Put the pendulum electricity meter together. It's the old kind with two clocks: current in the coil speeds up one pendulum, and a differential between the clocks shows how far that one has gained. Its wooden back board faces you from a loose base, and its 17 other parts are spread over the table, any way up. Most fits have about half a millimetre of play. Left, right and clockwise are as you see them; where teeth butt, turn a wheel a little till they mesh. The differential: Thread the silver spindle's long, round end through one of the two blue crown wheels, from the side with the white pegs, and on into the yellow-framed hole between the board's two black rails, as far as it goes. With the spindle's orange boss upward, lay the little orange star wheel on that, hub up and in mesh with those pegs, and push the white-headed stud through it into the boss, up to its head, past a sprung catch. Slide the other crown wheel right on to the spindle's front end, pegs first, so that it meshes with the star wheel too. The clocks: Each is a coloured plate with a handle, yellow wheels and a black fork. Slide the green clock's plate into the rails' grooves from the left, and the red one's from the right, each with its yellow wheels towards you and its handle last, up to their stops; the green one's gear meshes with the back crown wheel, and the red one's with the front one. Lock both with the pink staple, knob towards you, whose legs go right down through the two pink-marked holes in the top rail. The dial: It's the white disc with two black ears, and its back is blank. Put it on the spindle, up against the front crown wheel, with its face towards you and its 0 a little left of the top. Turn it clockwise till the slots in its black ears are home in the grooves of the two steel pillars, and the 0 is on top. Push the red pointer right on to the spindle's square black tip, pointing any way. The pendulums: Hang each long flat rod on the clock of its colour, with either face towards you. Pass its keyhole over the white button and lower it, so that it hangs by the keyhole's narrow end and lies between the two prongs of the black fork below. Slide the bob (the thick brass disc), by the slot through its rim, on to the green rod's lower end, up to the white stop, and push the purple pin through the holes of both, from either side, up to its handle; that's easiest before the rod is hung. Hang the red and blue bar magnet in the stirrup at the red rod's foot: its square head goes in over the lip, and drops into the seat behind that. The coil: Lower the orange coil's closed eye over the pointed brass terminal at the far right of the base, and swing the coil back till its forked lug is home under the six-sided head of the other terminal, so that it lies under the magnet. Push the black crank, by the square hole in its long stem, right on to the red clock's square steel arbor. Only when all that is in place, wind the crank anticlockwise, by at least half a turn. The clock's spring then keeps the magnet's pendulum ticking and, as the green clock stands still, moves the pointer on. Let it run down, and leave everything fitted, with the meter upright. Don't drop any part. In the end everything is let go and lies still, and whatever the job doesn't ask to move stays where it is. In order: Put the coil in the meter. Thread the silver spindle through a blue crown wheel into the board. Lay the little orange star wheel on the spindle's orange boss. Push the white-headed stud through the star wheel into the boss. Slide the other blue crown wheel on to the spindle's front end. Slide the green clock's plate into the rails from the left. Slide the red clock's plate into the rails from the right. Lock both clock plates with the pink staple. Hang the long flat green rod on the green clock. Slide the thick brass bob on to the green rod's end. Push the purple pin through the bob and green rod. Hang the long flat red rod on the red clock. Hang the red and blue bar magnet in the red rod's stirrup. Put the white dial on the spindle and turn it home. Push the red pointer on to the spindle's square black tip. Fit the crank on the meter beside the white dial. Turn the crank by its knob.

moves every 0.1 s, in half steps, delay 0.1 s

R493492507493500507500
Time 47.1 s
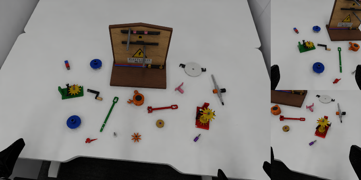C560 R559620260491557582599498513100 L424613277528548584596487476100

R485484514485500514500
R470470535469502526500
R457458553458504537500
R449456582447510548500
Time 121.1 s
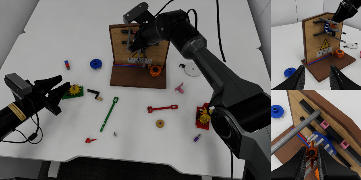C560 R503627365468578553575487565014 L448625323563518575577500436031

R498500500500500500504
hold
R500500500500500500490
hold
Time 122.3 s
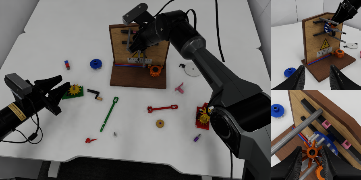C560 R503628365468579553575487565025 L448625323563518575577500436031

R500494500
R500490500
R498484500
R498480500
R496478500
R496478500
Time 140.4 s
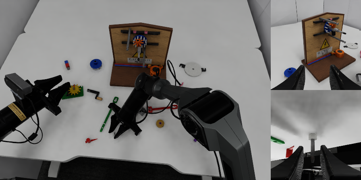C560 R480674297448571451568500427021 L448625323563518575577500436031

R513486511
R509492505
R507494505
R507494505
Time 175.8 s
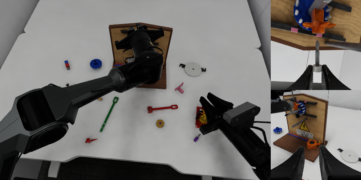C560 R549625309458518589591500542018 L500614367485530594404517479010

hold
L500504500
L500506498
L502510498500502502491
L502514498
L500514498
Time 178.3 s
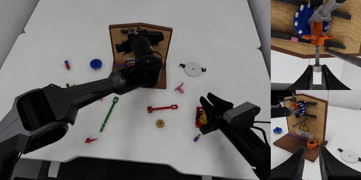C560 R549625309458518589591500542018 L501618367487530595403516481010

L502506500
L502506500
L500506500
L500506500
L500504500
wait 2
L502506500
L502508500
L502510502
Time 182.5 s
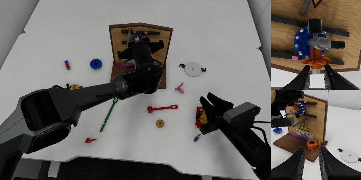C560 R549625309458518589591500542018 L502625365488531594403516482018

L520464407500502496500
L485484397484492480500
L447508399466482463500
L395540425452464447514
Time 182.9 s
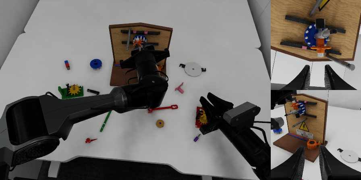C560 R549625309458518589591500542018 L504621351491535593404521483018

L367558446445452438514
L366568454445446434507
L374570455448442429500
L401564454454440429500
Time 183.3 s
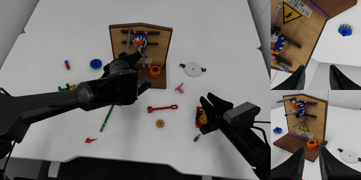C560 R549625309458518589591500542018 L483629342485563576422540451031

L419558456458438428500
L440552466464434429500
L455546475468430429500
L471542493472426431500
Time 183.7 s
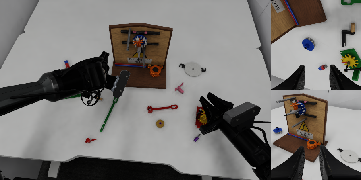C560 R549625309458518589591500542018 L468639336489583555463548420031

L481536508476424430500
L489530531481422432500
L495526547484420431500
L496526571489418435500
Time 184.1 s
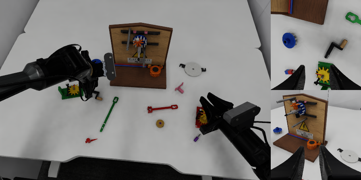C560 R549625309458518589591500542018 L462645338499591542517541410031

L498522591491416435500
L492522608495416434500
L484522616497416436500
L478532617500422442500
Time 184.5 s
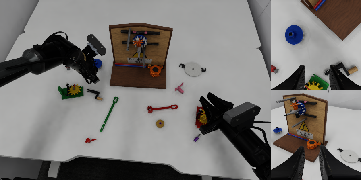C560 R549625309458518589591500542018 L459650352510591539566523429031

L474538615502426445500
L486552592504448459500
L498562573503466472500
L509554549502484484500
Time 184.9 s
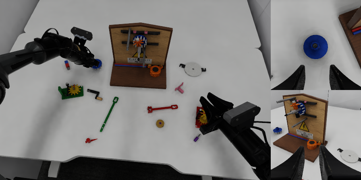C560 R549625309458518589591500542018 L454659368516588544591504459031

L516542534503492492500
L515518523505496493500
L510500517505498493500
L509492513506498495500
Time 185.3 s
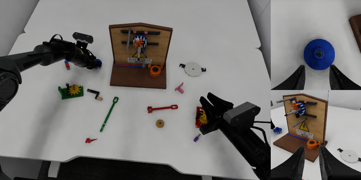C560 R549625309458518589591500542018 L454668372517588544593500464031

L509492509
L509492509
L509492509
L507492507
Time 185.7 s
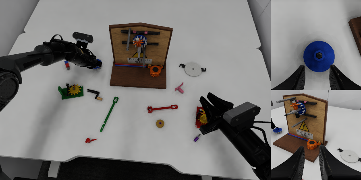C560 R549625309458518589591500542018 L455667373518588545593500464031

L505494506
L504496504
hold
hold
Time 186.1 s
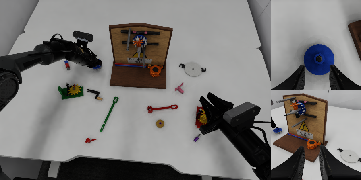C560 R549625309458518589591500542018 L455667374518587546593500464031

hold
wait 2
L506508501500488500500
L509516505498474498500
L511522509498464500500
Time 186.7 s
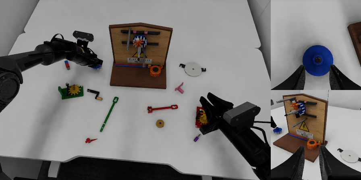C560 R549625309458518589591500542018 L456667374517587547595499468031

L509522509500464500500
L503516506498472502500
L494516505498484502500
L490516505498492504500
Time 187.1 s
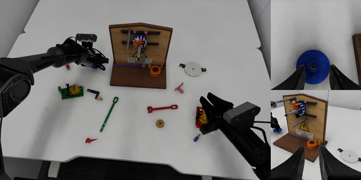C560 R549625309458518589591500542018 L458670376510586550599497486031

L491516507
L491516509
L493510507
L490506503
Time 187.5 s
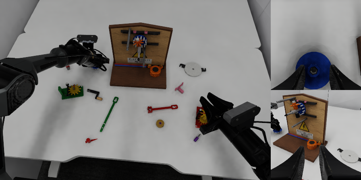C560 R549625309458518589591500542018 L458673377508586550599498488031

L490502501
L490502499
L490502499
L490502499
L490502499
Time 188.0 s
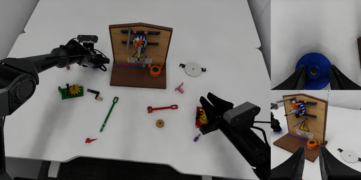C560 R549625309458518589591500542018 L458673377508586550599498487031

L492502499
L494502499
L496502498
hold
hold
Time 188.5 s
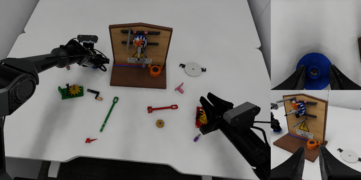C560 R549625309458518589591500542018 L458673377507586550599499487031

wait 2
L496500498
L494500499
L494500499
hold
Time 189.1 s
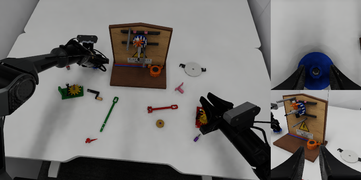C560 R549625309458518589591500542018 L457673377507587549599499488031

hold
hold
hold
L502498500500500500469
L502496502500500498469
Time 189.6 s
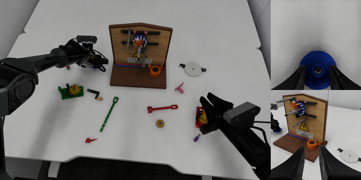C560 R549625309458518589591500542018 L457674377507587549599499488024

L502496502500500498483
L500498502500500500485
L502498502500500500485
L502498502502500498485
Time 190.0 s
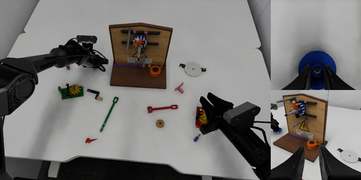C560 R549625309458518589591500542018 L457673377507587549599499487015

hold
hold
hold
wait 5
L500480502
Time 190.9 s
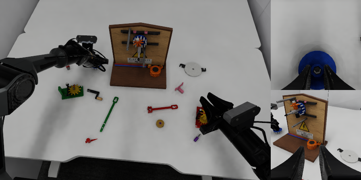C560 R549625309458518589591500542018 L457673377508587549599499487015

L502460502
L504416500500502504490
L504380498
L511366471498518516490
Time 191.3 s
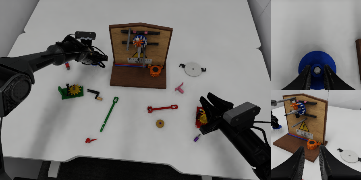C560 R549625309458518589591500542018 L457666378507586550599499487015

L520370440497534526490
L527402400497556543490
L529432378496570553490
L523466377497578563490
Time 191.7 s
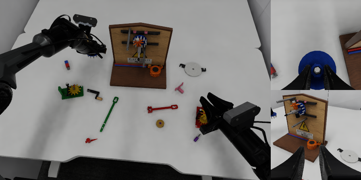C560 R549625309458518589591500542018 L460645369506587549594511469015

L514486386497580567490
L510496410501580568490
L510500428505582568490
L516504448508582570490
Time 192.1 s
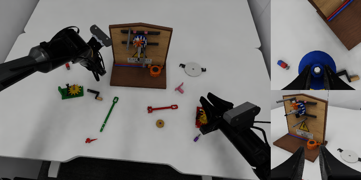C560 R549625309458518589591500542018 L463641351499588548563538433015

L520506460510582571490
L527506473512580571490
L532506482514580571490
L541508490514580571490
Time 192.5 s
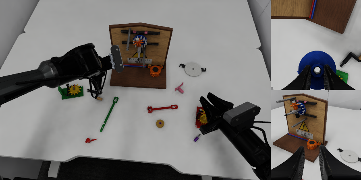C560 R549625309458518589591500542018 L468641345493583555510556418015

L548514493514580573490
L553514492516578575490
L559512492518578574490
L565506487522576574490
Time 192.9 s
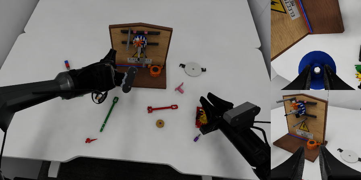C560 R549625309458518589591500542018 L477642344493575566455556431015

L567502483524576576490
L572494474528576575490
L573488466530574573490
L573470454536570569490
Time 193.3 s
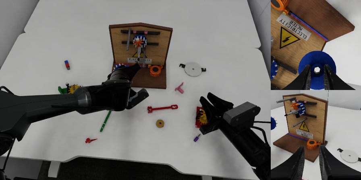C560 R549625309458518589591500542018 L490641341499565576414538467015

L571452446539566562490
L551456492533546545490
L535462542523530530490
L515474567516512516490
